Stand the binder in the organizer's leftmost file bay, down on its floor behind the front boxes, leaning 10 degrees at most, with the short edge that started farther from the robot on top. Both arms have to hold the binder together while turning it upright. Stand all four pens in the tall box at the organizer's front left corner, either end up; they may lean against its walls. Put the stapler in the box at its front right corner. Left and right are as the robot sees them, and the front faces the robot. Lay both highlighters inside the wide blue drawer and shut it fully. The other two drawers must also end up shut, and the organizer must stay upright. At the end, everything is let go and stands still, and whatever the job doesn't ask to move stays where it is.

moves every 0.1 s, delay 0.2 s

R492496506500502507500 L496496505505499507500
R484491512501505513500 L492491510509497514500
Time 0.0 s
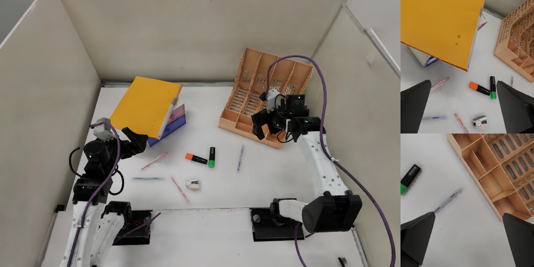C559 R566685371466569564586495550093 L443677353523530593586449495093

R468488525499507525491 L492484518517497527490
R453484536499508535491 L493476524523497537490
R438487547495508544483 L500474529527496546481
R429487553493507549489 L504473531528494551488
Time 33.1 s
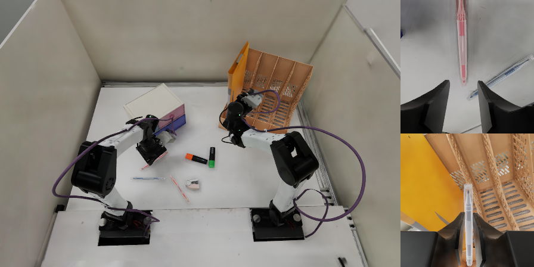C559 R556685409554500584579535449010 L446732355508600506561500421041

hold
hold
hold
hold
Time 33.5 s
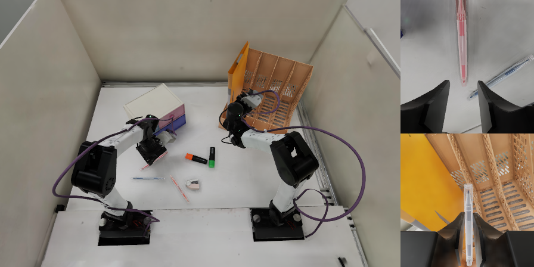C559 R556685409554500584579534450010 L446732355508600506561500421041

R499500501502499502509
R498502501504499503500
R496514502504499503500
R494525503504500503500
R491540504501500501500
R490549504
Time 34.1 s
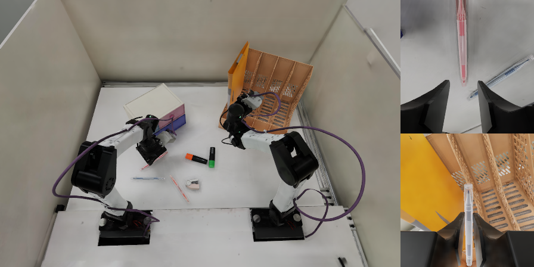C559 R556687409554498584579538451010 L446732355508600506561500421041

R492545502499500500500
R495538501500501500500
R497527501
R498521501501501501500
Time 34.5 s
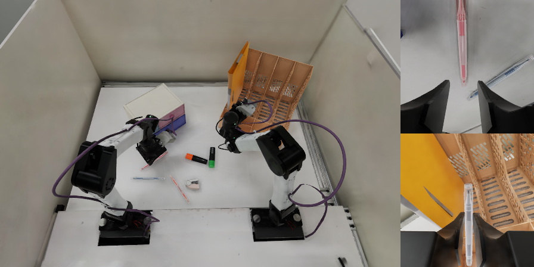C559 R552702410552499586580534452010 L446732355508600506561500421041

R499516500
R500513500499502500500
R501510500
R501509500
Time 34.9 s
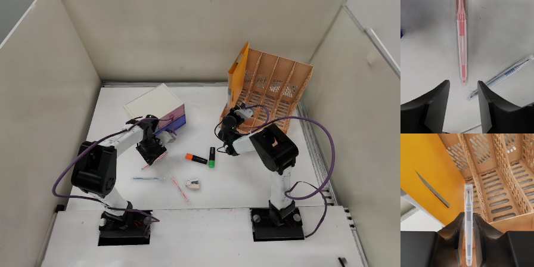C559 R551706410551499586581535452010 L446732355508600506561500421041

R502507500
R502507500
R502507500
R502507500
R502506500
R501504501
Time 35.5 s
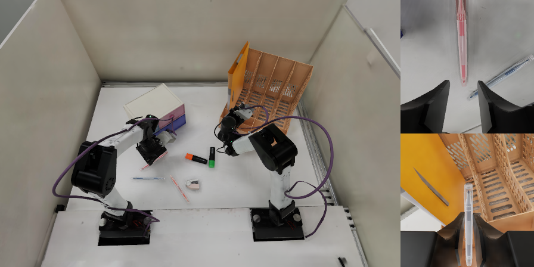C559 R551707410552499586580534452010 L446732355508600506561500421041

hold
R499498501
R499497501
R499497501
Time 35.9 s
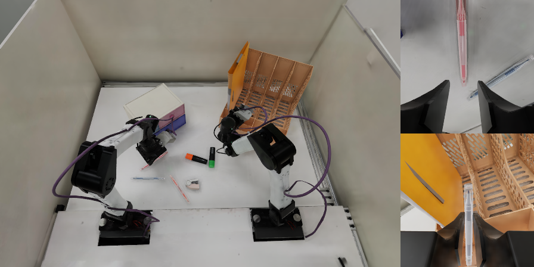C559 R552709410553500585580533450010 L446732355508600506561500421041

R499497502
R499498501
R499498501
hold
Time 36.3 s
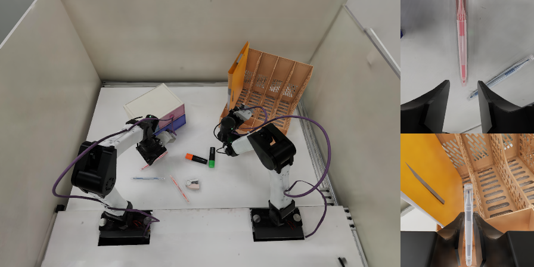C559 R552708410553500585580534450010 L446732355508600506561500421041

hold
R500500500500499500515
R500500500500499500515
R500500500500499500512
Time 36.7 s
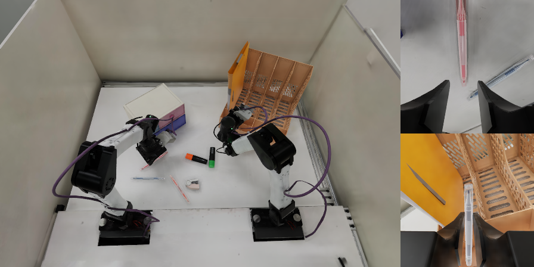C559 R552708410553500585580534450013 L446732355508600506561500421041

hold
hold
hold
hold
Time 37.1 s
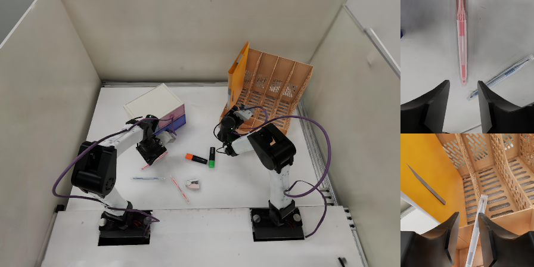C559 R552708410553500585580534450025 L446732355508600506561500421041

R501499499499500499500
R501498499
R503493498498499498500
R505488498497499498500
R507478497497499497500
R509469496497499498500
R512467496494498495500
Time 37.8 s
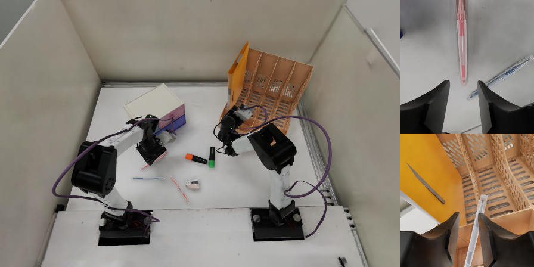C559 R552707410553501585580533450025 L446732355508600506561500421041

R514471495489497491500
R498479482481488483513
R480485469475479476513
R461499454470469471517
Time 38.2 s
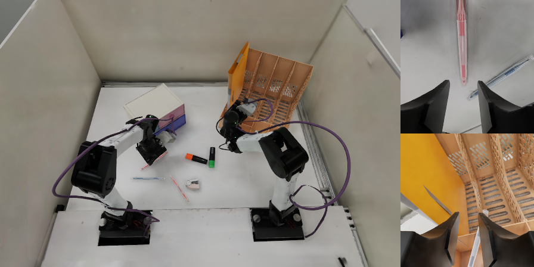C559 R553696408550502586583529451028 L446732355508600506561500421041

R450514443467463467508
R450532437464459465514
R457544434462458463509
R466547432461457463515
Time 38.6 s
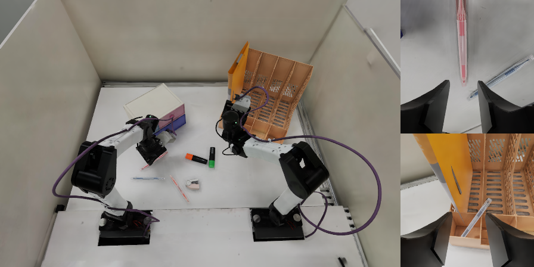C559 R539691395523515596597500477047 L446732355508600506561500421041

R470545429462457465509
R472540430462457468513
R472533431462457471507
R469523436463457473505
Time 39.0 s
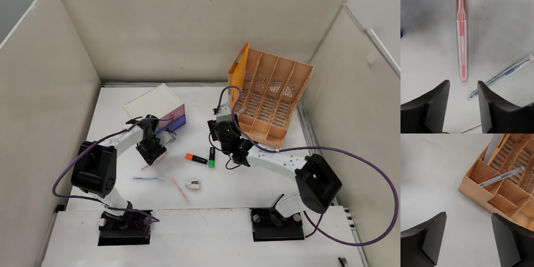C559 R527703376492546588593471523063 L446732355508600506561500421041

R469519437464457475500
R467521437465456474500
R468526435465455472500
R470528432466453472500
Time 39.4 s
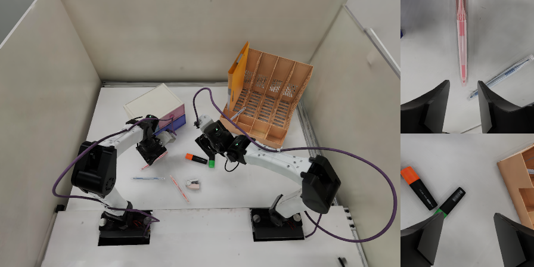C559 R513706359472576558564470570068 L446732355508600506561500421041

R471525430468452474500
R473524429471452477500
R473523429474452479500
R476529445482463485500
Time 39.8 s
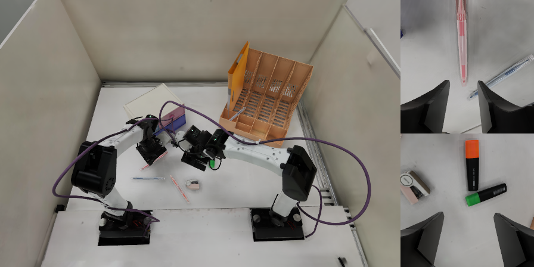C559 R501712344472592526527482594068 L446732355508600506561500421041

R479534461488473490500
R494532477493485493500
R504527488495492494500
R506517494497496496500
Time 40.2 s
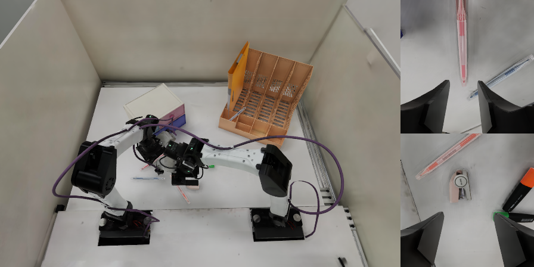C559 R492721329479598504495494600068 L446732355508600506561500421041

R506512495497497497500
R504509496497497497500
R504508497497497497500
R504508497498497497500
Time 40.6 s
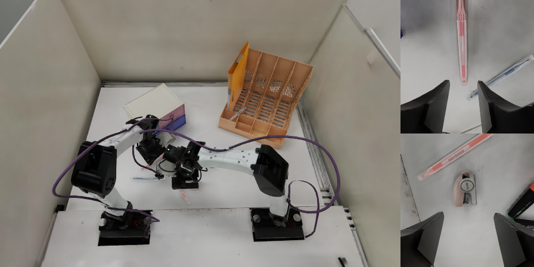C559 R493723329480598503494495600068 L446732355508600506561500421041

R504508497498497497500
R504507497498498497500
R504505497498498498500
R504503498
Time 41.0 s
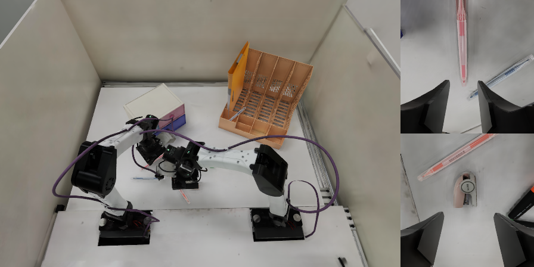C559 R493724328481598502492496600068 L446732355508600506561500421041

R503501498
R502500499
hold
hold
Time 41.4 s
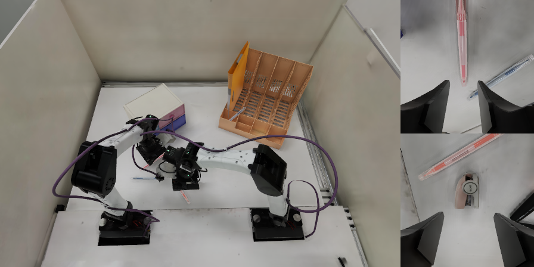C559 R493725328481598501490497600068 L446732355508600506561500421041

R495503501501501501500
R490508502501501502500
R490516502
R491523501
R494525501
R496524500501501501500
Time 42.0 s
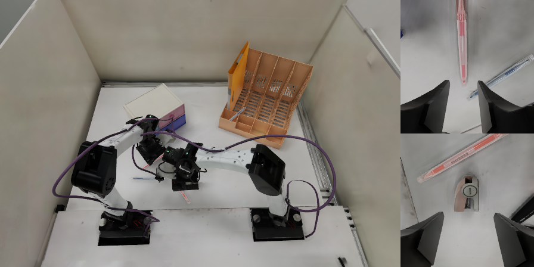C559 R493729328482598500490498600068 L446732355508600506561500421041

R495517501
R493513502
R493508502
R493504502
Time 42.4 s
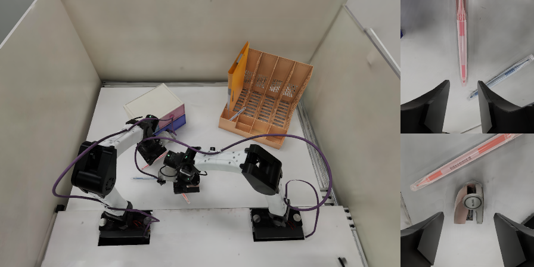C559 R494736327484599500490499600068 L446732355508600506561500421041

R494502502
R494501502
R495501502
R496501501
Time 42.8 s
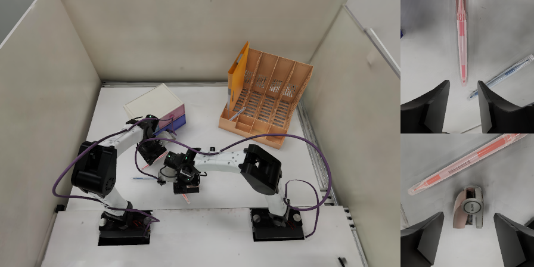C559 R493736328483599500490498600068 L446732355508600506561500421041

R496501501
R497501501
hold
hold
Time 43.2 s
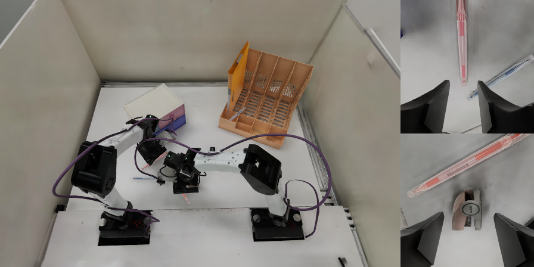C559 R492736328481598501491498600068 L446732355508600506561500421041

hold
hold
hold
hold
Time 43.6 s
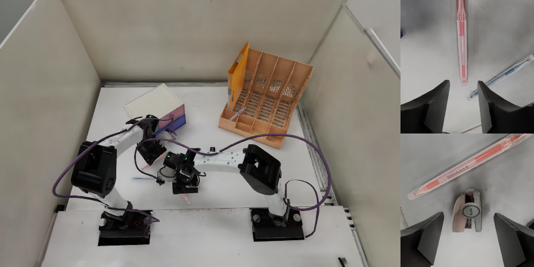C559 R492737328481598501491498600068 L446732355508600506561500421041

R501499501500500499460
R501499501500500499460
R500499501500500499460
R500499500500500499466
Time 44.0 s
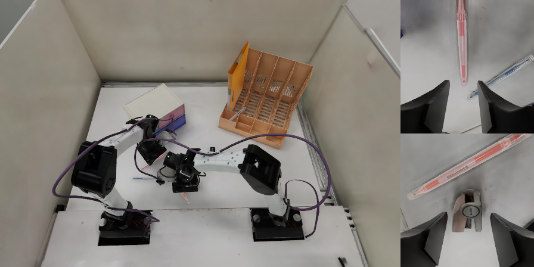C559 R492737328482598501492497600034 L446732355508600506561500421041

R500499500500500499467
R500499501500500500467
R505495498499500498490
R510492496498500496490
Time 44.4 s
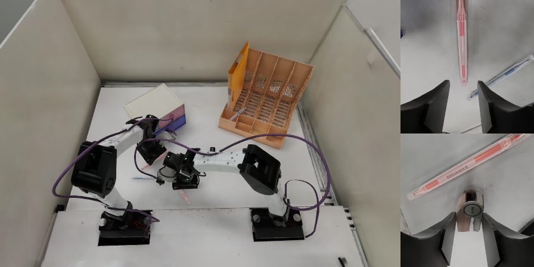C559 R492737328482598501492498600034 L446732355508600506561500421041

R512477505500500497490
R513463513503500499490
R531457530506503500490
R551454544509506501490
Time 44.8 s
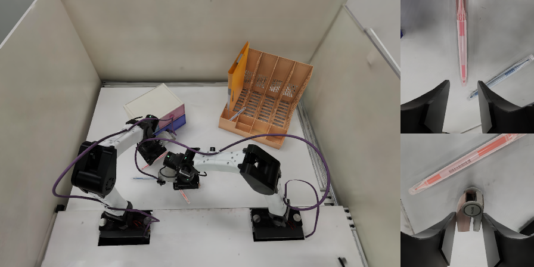C559 R494735327486599500492499600034 L446732355508600506561500421041

R573454552511509501490
R586460551512509499490
R589468542512507497490
R588474537511505496490
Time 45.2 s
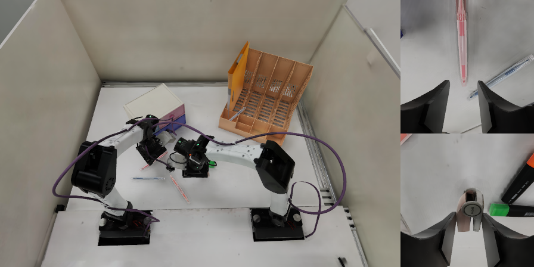C559 R514722343486598510504490599034 L446732355508600506561500421041

R587477536512505497490
R586476538513505498490
R583473542515505499490
R580471545516505500490
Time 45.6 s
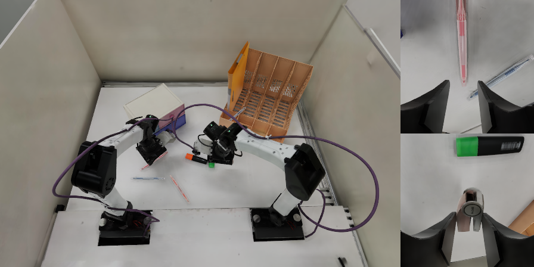C559 R537717352490598519514482597034 L446732355508600506561500421041

R578471547517506500490
R578472548518506499490
R578473545519507499490
R579473544520507498490
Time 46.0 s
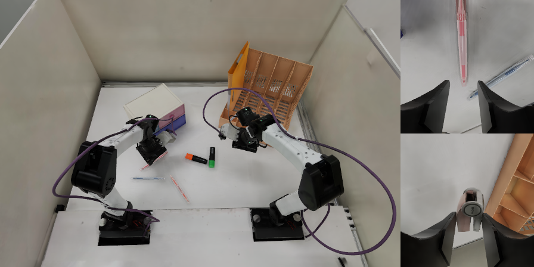C559 R563710365495595532527470592034 L446732355508600506561500421041

R568482539519507498490
R556491535517506499490
R531502525512501500490
R514513514506498501490
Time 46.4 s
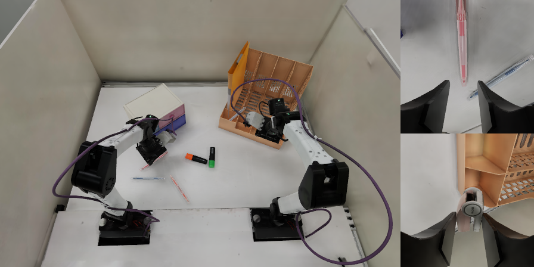C559 R588706375504590544538458582034 L446732355508600506561500421041

R503513508503497501490
R499509506502497501490
R499502507504497501490
R500499507504498501490
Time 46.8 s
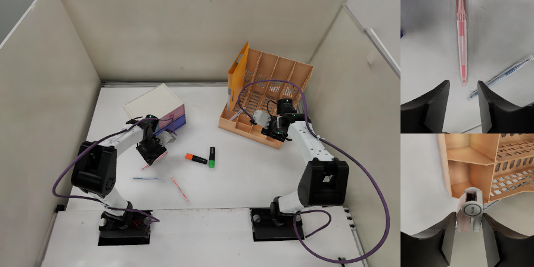C559 R591710376505589545539457581034 L446732355508600506561500421041

R500499506504498501490
R500500505503498501490
R500500504503498501490
R500499502502499501490
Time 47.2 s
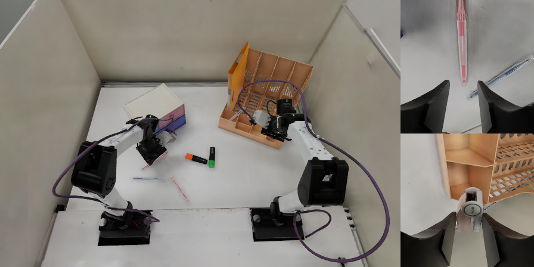C559 R591710377505588547538455581034 L446732355508600506561500421041

R500498501
R500497501
R500497500
R500498499
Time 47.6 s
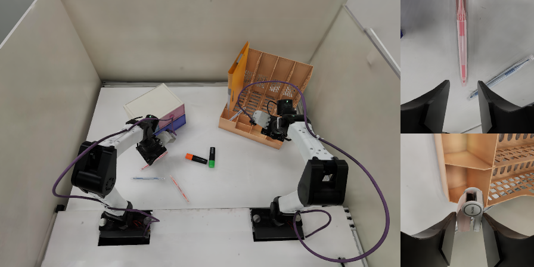C559 R591710378503588548537455581034 L446732355508600506561500421041

R501498499
R501498499
R500498499
R500498499
R500498499
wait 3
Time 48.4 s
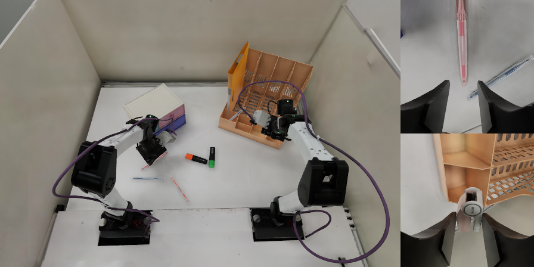C559 R591709378503587548538454580034 L446732355508600506561500421041

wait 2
R500503505502500500490 L500504503502500500500
R500505510504500500490 L500508505
R501513514504500500490 L499515504
R502519517504500500490 L498521501
R504527517502500500490 L497524498
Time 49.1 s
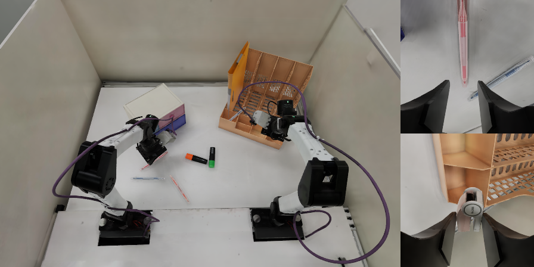C559 R591711379503587550538453580034 L446733357508599508561501421041

R505535516 L497523496
R505535513498500500490 L498519499
R504532512 L498516500500500501500
R503524511499500500490 L498514500
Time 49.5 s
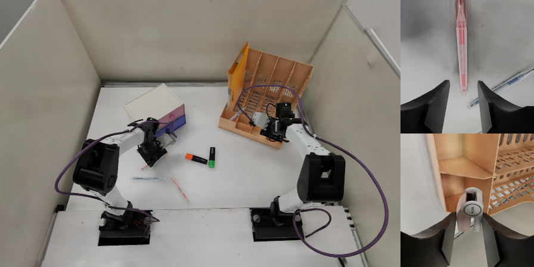C559 R593720381504587549538453580034 L446739356508599507561501421041

R502520509 L498512499
R502516507 L498510497
R501514505 L497509497
R501511504 L497508497
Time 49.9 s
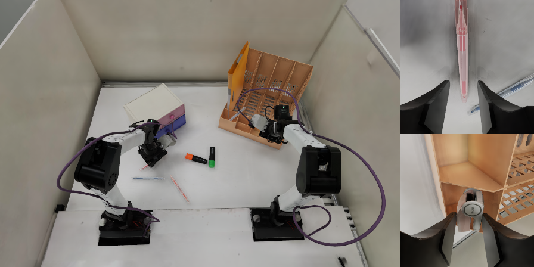C559 R593724383504587549538453580034 L446740356508599507561501421041

R501509504 L497508497
R501509503 L497507497
R501509503 L497507496
R500509502 L497507496
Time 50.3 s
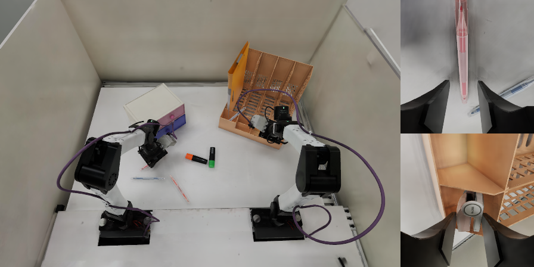C559 R593724383504586550538452579034 L446741356508599508561501421041

R500508501 L497507496
R500504501 L497506497
L498503498
hold
